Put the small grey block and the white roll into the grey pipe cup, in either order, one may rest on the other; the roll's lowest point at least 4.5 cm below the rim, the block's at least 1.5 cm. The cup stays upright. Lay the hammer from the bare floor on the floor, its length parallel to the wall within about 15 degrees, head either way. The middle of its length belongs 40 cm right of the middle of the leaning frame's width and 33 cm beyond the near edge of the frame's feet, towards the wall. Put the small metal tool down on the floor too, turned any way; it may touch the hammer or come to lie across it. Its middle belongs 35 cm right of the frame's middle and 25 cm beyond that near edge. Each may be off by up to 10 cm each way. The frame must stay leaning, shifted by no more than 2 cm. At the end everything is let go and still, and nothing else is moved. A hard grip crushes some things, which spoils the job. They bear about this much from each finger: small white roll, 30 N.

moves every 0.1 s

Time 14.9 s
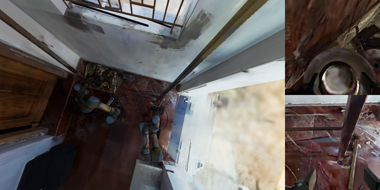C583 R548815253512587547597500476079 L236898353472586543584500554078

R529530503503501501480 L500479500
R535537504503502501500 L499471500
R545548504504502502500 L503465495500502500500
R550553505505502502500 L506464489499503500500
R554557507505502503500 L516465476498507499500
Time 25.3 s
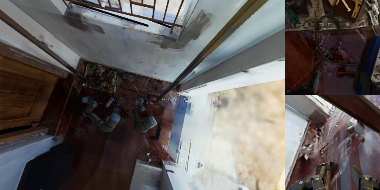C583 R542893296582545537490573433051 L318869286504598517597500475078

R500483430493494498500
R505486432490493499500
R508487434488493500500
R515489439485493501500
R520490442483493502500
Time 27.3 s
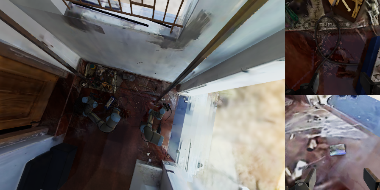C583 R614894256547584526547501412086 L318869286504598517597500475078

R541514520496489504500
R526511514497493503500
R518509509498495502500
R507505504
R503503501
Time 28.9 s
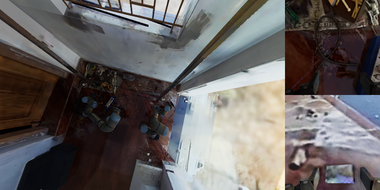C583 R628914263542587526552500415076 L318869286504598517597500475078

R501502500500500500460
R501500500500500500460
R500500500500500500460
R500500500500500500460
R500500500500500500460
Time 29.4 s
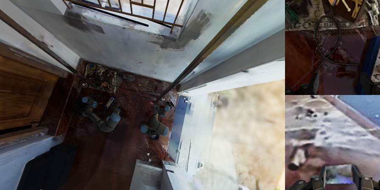C583 R628914263542587526552500415051 L318869286504598517597500475078

R493493497500500500460
R486486494
R472477488
R464474484501499499490
R450472479
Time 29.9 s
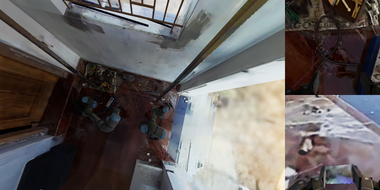C583 R618907258542587527553500415051 L318869286504598517597500475078

R443473477
R436475477
R435479478
R432483481
R431486483
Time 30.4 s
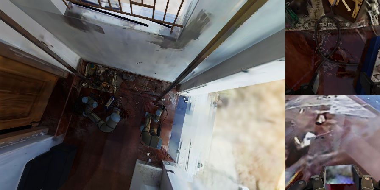C583 R589897249542587527553500415051 L318869286504598517597500475078

R430490488500499500490
R430493491500499501490
R429498497499500501490
R428500500
R428504505499501501490
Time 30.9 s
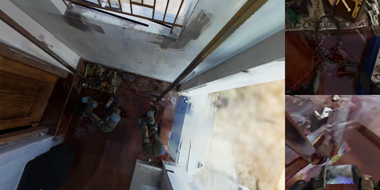C583 R556895246541587526553500415051 L318869286504598517597500475078

R429507507
R430511510
R430513512500501500490
R432517513
R434522513501502499490
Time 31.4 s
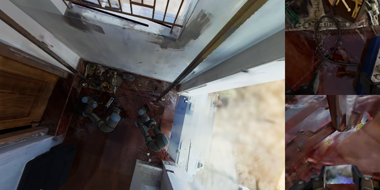C583 R525901251541588525552500415051 L318869286504598517597500475078

R444525511
R452526510
R468523507501500499490
R477520505
R490512502
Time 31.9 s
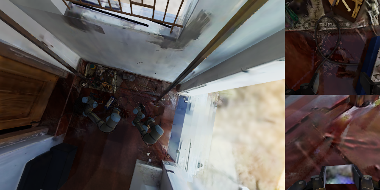C583 R508911254543587526551500414051 L318869286504598517597500475078

R496507501
R500502500500501500522
R500501500500500500522
R500500500500500500522
R500500500500500500515
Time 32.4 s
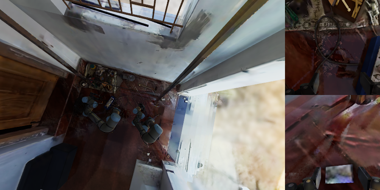C583 R507912254543587526551500414072 L318869286504598517597500475078

hold
hold
hold
hold
R498496499
R497491498
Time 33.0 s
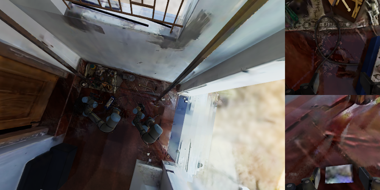C583 R507912254543587525551500414073 L318869286504598517597500475078

R498484495499500501500
R501481493497500503500
R509479488494499506500
R517480484492498509500
R529484478489498513500
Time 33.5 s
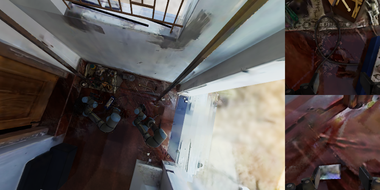C583 R511904249535592519552497415073 L318869286504598517597500475078

R536488475487497515500
R542493471486497516500
R543496469486496516500
R543497467486496517490
R542497467487496517490
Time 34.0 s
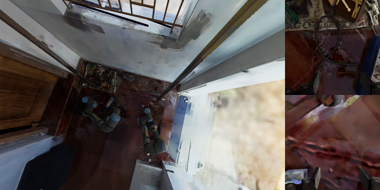C583 R529901236510599499558493419068 L318869286504598517597500475078

R542495466488495517490
R542495465488495517500
R544492463487495518500
R545492462487496518500
R545492462488496518500
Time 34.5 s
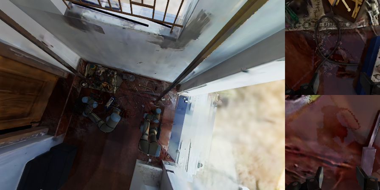C583 R549898219484596479566495425063 L318869286504598517597500475078

R544494463489496518500
R538497468490497516500
R532499473492497514500
R521501481495498509500
R514502487497499506500
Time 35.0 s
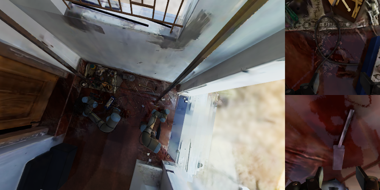C583 R564897207465587466570500428063 L318869286504598517597500475078

R505502494
R502501497
hold
hold
R497508497500501500490
R493516495500502500490
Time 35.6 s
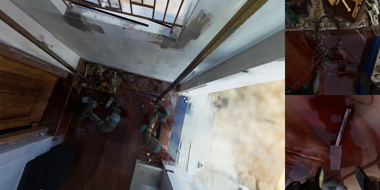C583 R564899205464587466569500428058 L318869286504598517597500475078

R489528493500502500491
R487533492499502500500
R489533492
R491528494
R495518496
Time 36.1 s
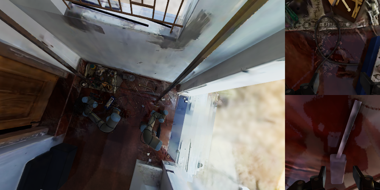C583 R560911202463586466568500427053 L318869286504598517597500475078

R497511498
R499504499500501500460
R499502500500501500460
R499500500500501500460
R500500500500500500464
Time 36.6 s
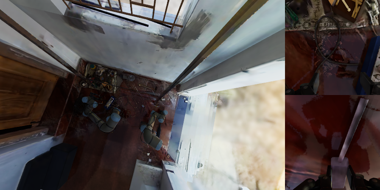C583 R559913202463586466567500426031 L318869286504598517597500475078

R500500500500500500470
R500500500500500500470
R496493506501502500470
R492485511502504501490
R482476524504509501490
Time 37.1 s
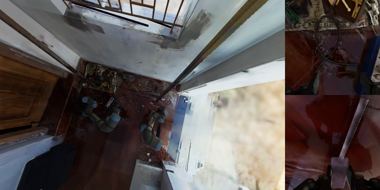C583 R557910204461587469565501424031 L318869286504598517597500475078

R477472532506512502490
R467470544509517502490
R463469549510520502490
R457474555511523501490
R457478555511524501490
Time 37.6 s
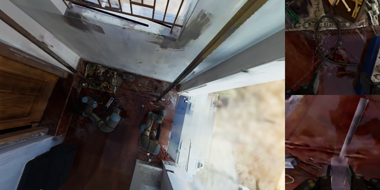C583 R542898224454588494540515409031 L318869286504598517597500475078

R456483557512524501490
R456485558512524501490
R457489560512524500490
R459491560512524500490
R462495562511523500490
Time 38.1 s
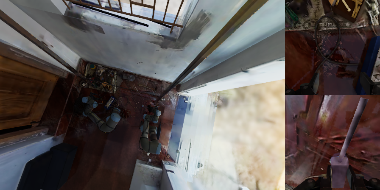C583 R523892251458586528504533406031 L318869286504598517597500475078

R464498563510522500490
R468502566509520500490
R471503567509519500490
R476507568508517500490
R478509569508515501490
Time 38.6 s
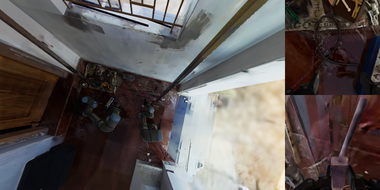C583 R510893278469581550478545413031 L318869286504598517597500475078

R482514570507513501490
R483516570506511501490
R487519569505510501490
R490522568504508502490
R494524560503506502490
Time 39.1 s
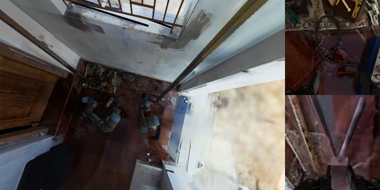C583 R503901312477575562462552423031 L318869286504598517597500475078

R496524552502505501490
R499520536502503501490
R500517526
R500510512
R500506506
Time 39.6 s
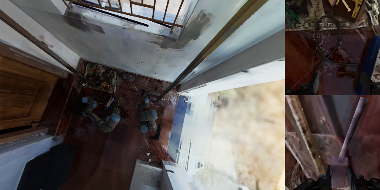C583 R502909326479573564459553426031 L318869286504598517597500475078

R500502501500501500522
R500501501500501500522
R500499501500501500522
R500499500500500500514
hold
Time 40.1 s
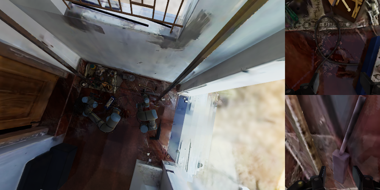C583 R503910326479574564458553426053 L318869286504598517597500475078

hold
hold
hold
R501496497 L511502499500499501487
R502492494 L522503497500497501487
R504485485 L540505494500495502487
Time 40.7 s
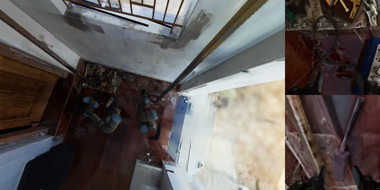C583 R503908324479573565458553426053 L323869285503599517597501478065

R507480478498500499500 L549506493500494502500
R511476463496501498500 L564509491499493503500
R514474454495501498500 L570510490499492502500
R518477440494502497500 L576511489499491502500
R520479434492501497500 L575510489500490501500
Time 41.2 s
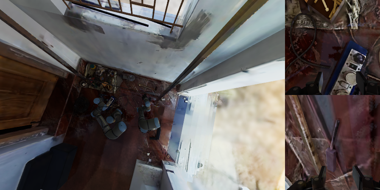C583 R508897305482578559459549423053 L352873281498599516599504490065

R523482428491501496500 L576511488500491501500
R523483428490500496500 L576511488500491500500
R525485428490500496500 L576512487500491500500
R526485428490500496500 L576512487501491499500
R527485428490499496500 L575512486502491499500
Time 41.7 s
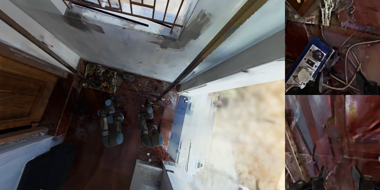C583 R519889272487588547461539416053 L387878276496599516600503504065

R527485428489499496500 L575512486502491499500
R528484428489498497500 L575512486501491499500
R528484428489498497500 L575512486501491499500
R529484429489497497500 L575511486502491499500
R529483430489497497500 L575510485503491499500
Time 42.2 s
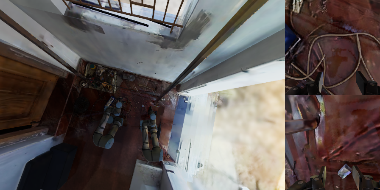C583 R532882240491595530466525409053 L421884269495598518598501519065

R529482430489497497500 L575510485504492499500
R529482430489498497500 L576509485504492499500
R529483430489497496500 L576509484504491500500
R529483430490497496500 L575508484504491500500
R528483430490497496500 L575508484504491501500
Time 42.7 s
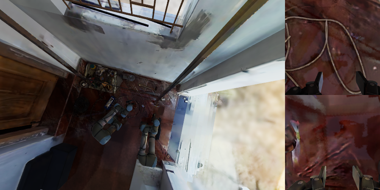C583 R545874208495599513472511405053 L455888262493597523595499532065

R528483432490498496500 L575508484504492501500
R524486442491498497500 L576508484504491502500
R520488451492498497500 L575509484503491502500
R513492467495498498500 L573511485503492502500
R509494477496499498500 L570513485503492502500
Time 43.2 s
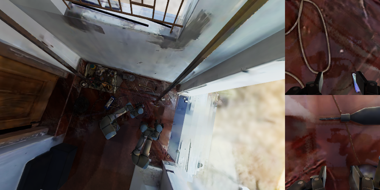C583 R554869185500600501475501403053 L489892255487595527590500544065

R504498490 L559514487503494502500
R502499496 L549514490503494502500
L531512494502497501500
L521509497501497501500
L509505499
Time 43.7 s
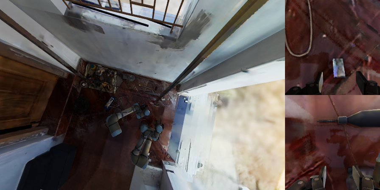C583 R555868183500600500475500403053 L506897252483594529586500551065

L505502499
hold
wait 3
L499509502500499500490
L497517504500498500490
L495530506500496500491
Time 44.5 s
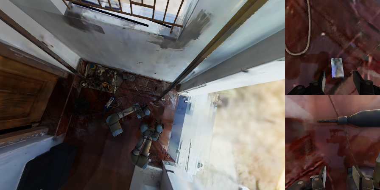C583 R555869183500600500475500403053 L506901252482594529585500552055

L494536507500496500500
L494535506
L495530505
L497519503
L498512502
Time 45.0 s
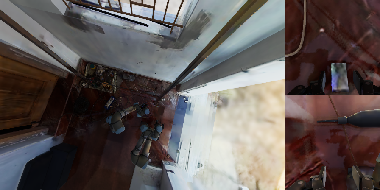C583 R555869183500600500475500403053 L505913255481594528584500555055

L499504501500500500460
L498502500500500500460
L499501500500500500460
L499501500500500500462
L499498500500500500470
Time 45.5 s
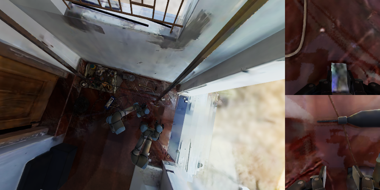C583 R555869183500600500475500403053 L504914255481594528584500555030

L500498500500500500470
L499498500500500501470
hold
hold
hold
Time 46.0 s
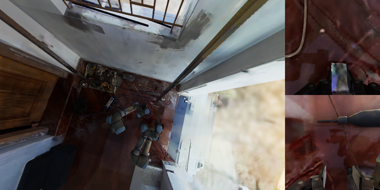C583 R555869183500600500475500403053 L504913255481594529584501555030

hold
L492493502
L484486505
L468478511
L459475515
L446471520500500499490
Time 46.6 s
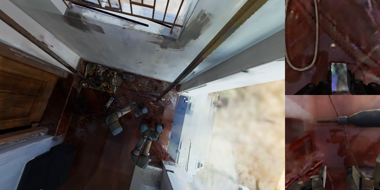C583 R555869183500600500475500403053 L493906259481594528584501555030

L440470523
L433471525
L432473525
L431475524500501499490
L431476524
